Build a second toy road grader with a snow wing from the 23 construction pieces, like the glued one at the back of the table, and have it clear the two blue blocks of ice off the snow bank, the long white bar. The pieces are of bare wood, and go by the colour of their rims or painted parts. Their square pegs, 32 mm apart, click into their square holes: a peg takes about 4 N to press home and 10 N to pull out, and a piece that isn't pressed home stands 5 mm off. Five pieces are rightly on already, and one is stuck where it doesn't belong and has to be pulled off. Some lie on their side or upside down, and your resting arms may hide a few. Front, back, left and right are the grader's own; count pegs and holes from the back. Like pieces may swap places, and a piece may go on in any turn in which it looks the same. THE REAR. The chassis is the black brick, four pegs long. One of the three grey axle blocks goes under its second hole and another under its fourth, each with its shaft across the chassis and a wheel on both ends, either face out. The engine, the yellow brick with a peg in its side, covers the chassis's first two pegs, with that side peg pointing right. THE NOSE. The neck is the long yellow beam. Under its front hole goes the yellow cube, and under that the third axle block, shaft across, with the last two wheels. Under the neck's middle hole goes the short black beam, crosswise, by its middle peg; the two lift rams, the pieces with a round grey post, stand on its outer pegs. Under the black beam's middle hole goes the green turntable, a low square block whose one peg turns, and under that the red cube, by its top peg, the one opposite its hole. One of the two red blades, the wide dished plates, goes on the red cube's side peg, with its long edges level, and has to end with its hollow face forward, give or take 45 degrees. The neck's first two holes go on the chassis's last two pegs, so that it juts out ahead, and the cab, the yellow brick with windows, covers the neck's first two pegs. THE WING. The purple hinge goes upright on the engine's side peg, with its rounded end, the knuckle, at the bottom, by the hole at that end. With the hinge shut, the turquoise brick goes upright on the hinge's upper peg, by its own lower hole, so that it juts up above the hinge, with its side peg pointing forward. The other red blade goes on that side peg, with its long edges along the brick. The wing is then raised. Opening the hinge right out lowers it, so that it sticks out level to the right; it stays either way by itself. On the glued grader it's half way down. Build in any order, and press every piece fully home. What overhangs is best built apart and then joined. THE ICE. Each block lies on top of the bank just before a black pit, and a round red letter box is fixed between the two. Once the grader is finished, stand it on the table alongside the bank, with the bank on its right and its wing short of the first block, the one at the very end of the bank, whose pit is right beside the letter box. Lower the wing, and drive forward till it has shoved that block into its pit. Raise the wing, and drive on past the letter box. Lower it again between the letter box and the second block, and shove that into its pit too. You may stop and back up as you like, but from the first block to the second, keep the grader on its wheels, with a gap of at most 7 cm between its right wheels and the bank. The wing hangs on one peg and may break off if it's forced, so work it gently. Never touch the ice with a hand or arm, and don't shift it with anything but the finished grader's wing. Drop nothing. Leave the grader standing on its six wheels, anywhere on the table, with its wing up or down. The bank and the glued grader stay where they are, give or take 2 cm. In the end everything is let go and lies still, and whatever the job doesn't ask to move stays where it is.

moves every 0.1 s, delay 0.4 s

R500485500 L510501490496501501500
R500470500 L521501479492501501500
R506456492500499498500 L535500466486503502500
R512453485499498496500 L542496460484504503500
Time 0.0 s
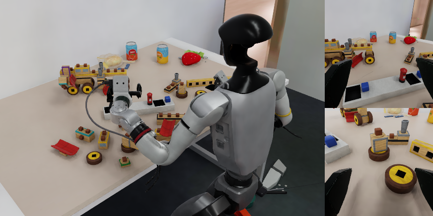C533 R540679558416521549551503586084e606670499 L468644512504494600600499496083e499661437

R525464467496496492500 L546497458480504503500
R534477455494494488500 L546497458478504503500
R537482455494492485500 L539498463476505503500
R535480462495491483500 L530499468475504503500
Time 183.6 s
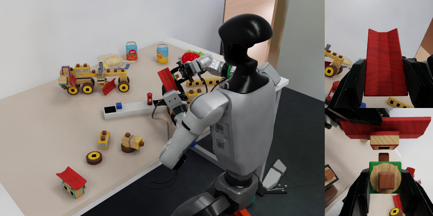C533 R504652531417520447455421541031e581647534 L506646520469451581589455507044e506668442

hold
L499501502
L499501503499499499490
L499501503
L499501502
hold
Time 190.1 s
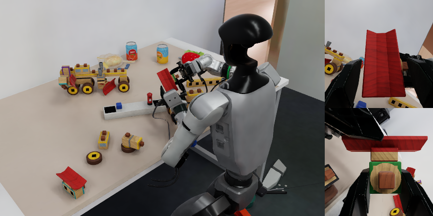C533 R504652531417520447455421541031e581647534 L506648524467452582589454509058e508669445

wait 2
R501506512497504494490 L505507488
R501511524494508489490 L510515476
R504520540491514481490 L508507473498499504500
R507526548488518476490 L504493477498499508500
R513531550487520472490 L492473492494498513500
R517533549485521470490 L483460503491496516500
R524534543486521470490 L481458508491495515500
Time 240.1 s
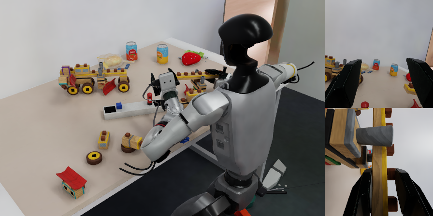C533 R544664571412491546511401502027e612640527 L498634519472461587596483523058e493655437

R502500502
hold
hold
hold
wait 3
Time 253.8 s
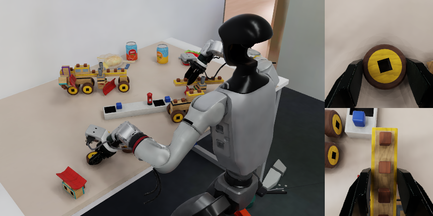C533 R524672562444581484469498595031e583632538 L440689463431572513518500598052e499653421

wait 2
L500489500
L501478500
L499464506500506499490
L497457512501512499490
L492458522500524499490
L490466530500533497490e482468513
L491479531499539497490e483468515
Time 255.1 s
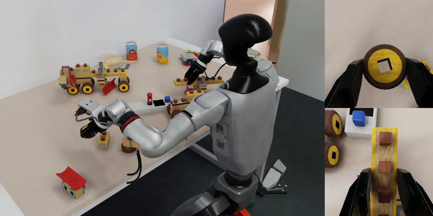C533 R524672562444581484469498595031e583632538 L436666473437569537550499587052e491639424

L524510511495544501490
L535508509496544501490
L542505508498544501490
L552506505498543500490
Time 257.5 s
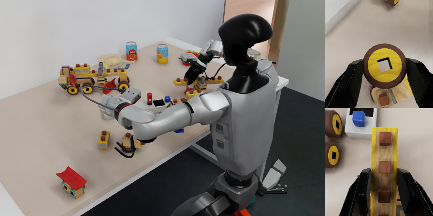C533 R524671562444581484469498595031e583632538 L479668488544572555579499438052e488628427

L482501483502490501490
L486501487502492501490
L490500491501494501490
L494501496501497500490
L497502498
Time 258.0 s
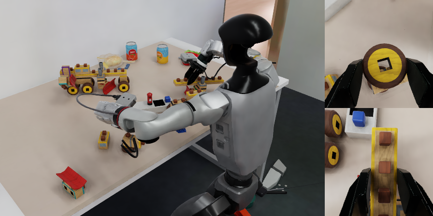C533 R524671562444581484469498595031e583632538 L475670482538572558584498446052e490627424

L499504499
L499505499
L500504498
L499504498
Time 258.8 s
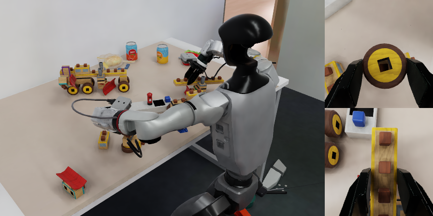C533 R524671562444581484469498595031e583632538 L472670479535570562588499452052e491626423

L500502498
hold
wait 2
L500502499
L500502499
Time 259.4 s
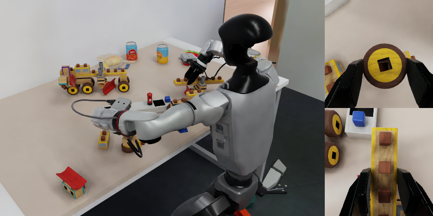C533 R524671562444581484469498595031e583632538 L472671479534571562588499452052e491626423

L500502499
L500502500
L500502500
L500503500
L500503500
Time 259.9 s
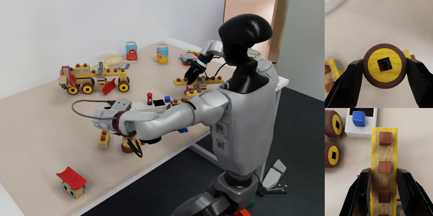C533 R524671562444581484469498595031e583632538 L472671478535571561588499452052e491626423

L500504500
L500505500
L500504500
L500504499
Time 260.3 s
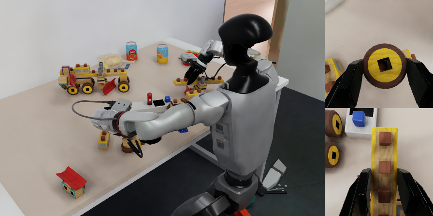C533 R524671562444581484469498595031e583632538 L472672478534571561588499452052e491626423

L500504499
L501504499
L501504499
L500504499
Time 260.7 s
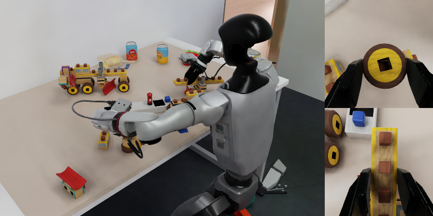C533 R524671562444581484469498595031e583632538 L471672479534571562587500452052e491627423

L500504499
L500504499
L501504499
L500504499
L500504499
L500504499
L500504499
L500499499
L501494499
L501493499499499500490
L501493500
L500493502
L500494503501499500490
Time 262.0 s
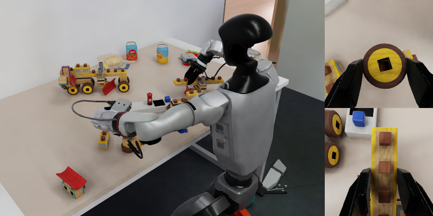C533 R524671562444581484469498595031e583632538 L471672479534571562587500451052e491627423

L499496503
L500498503
L500499503
L500499503
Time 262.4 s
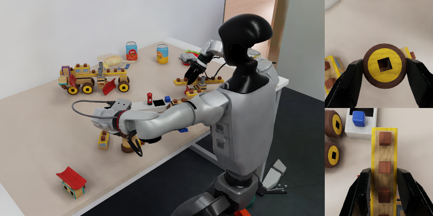C533 R524671562444581484469498595031e583632538 L471672477533573560588498453052e491625423

L501500503
L501500502
L501501501
hold
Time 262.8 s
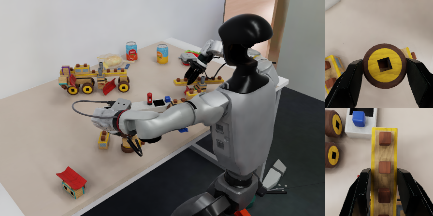C533 R524671562444581484469498595031e583632538 L471672478533573560589499454052e491625423

L501502501
L501503500
L500504500
L500505499
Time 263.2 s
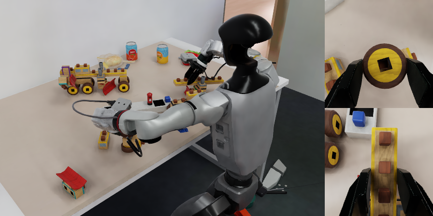C533 R524671562444581484469498595031e583632538 L471672478533572561588499453052e491626423

L501505499
L501505498
L501504499
L500504499
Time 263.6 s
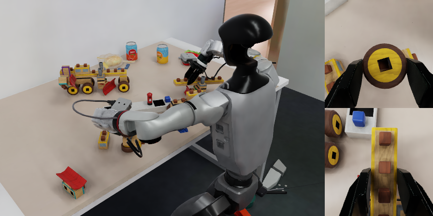C533 R524671562444581484469498595031e583632538 L471672479533571562588500453052e491626423

L500504499
L500504499
L501504499
L501504499
L501504499
L500504499
L500504499
L500504499
L501504499
L501499499
L501494499
L500493499
L501493499
L501494501
L501495501
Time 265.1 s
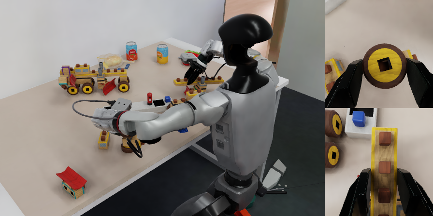C533 R524671562444581484469498595031e583632538 L471672479533572561588500453052e491626423

L501496502
L501497502
L501498503
L501499502
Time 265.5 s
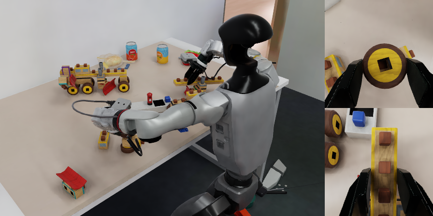C533 R524671562444581484469498595031e583632538 L471672478532573560589499454052e491625423

L501500502
L501500502
L501501501
L502501501
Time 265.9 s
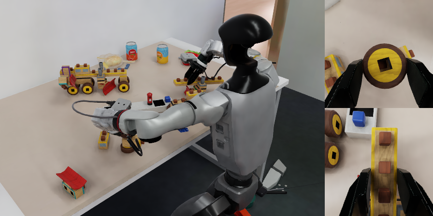C533 R524671562444581484469498595031e583632538 L471672478532573560589499454052e491625423

L501502501
L501503500
L501503500
L501504499
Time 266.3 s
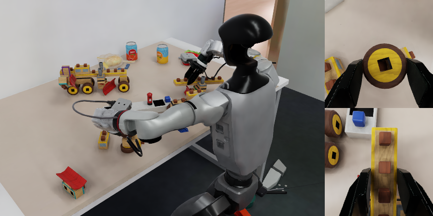C533 R524671562444581484469498595031e583632538 L471672478532572561588500453052e491625423

L501504499
L501504499
L501504499
L501504499
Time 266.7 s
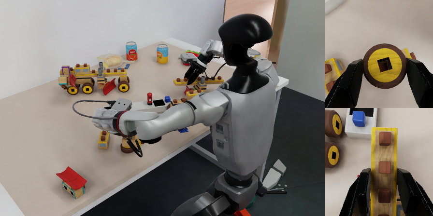C533 R524671562444581484469498595031e583632538 L471672479533572562588500453052e491626423

L501504499
L501504499
L501504499
L501504499
L501504499
L501504499
L501504499
L501504499
L501504499
L501499499
L501494498
L501493499
L501493501500500498490
L501494504
L500494504
L499497503
L499498503
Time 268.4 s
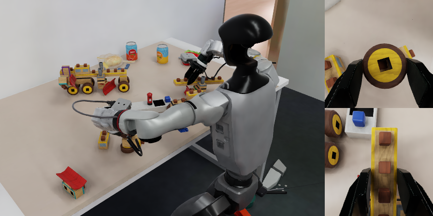C533 R524671562444581484469498595031e583632538 L471672478532573560589499454052e491625423

L500499503
L500499502
L500500502
hold
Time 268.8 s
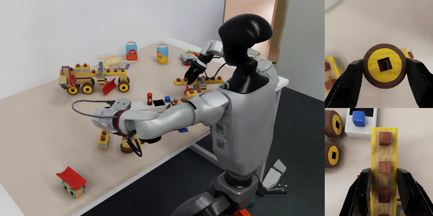C533 R524671562444581484469498595031e583632538 L471672478534572560589498454052e491626423

L500500501
L500501500
L500502500
L500503500
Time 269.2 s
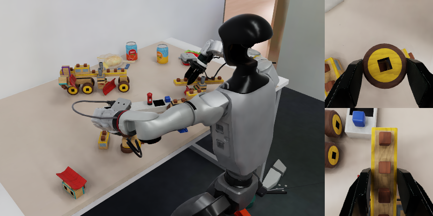C533 R524671562444581484469498595031e583632538 L472672479534572561588498453052e491626423

L500503500
L500504499
L500504499
L500504499
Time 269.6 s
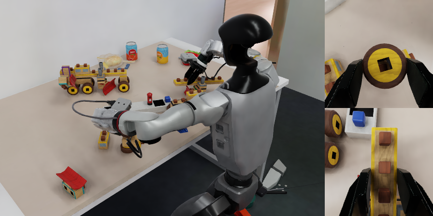C533 R524671562444581484469498595031e583632538 L471672479534571561588499453052e491626423

L500504499
L500504499
L501504499
L501504499
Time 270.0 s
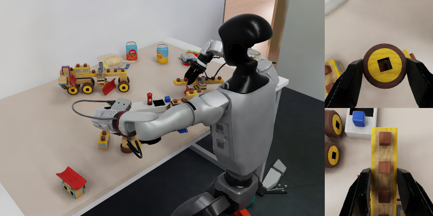C533 R524671562444581484469498595031e583632538 L471672479534571561588499453052e491626423

L501504499
L500504499
L500504499
L500504499
L500504499
L500504499
L500504499
L501498498500500500490
L501491498
L501491499
L502492501
L501495503
L501497503
L500498503
L501499503
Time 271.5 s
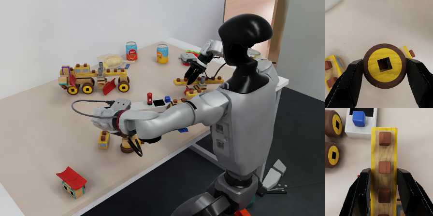C533 R524671562444581484469498595031e583632538 L471671478533573560589499453052e491625423

L501499502
L500498502
L500497502
L500497502
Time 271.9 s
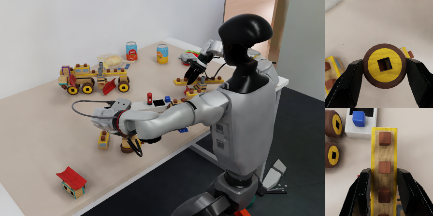C533 R524671562444581484469498595031e583632538 L471672478534572560588498453052e491625423

L500497501
L500497501
L499498501
L499498501
L499498501
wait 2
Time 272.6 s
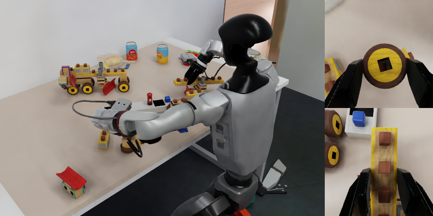C533 R524671562444581484469498595031e583632538 L472672478534572561588499453052e491626423

L501501499
L501502499
L501502499
L500502500
L501503500
L501503500
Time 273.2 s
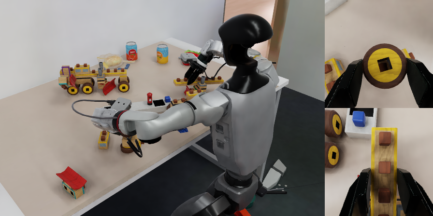C533 R524671562444581484469498595031e583632538 L471671478533572561588499453052e491626423

L501503500
L501504499
L501505499
L501505499
